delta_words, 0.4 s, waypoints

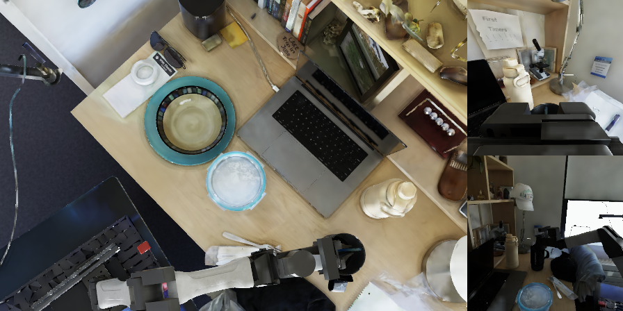R 283 1278 -25, 96 22 17, 18 0 -98, 14. Camera 1454, 0 99 16, 100 0 0

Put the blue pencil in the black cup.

R up 8 tipright 2 open 1
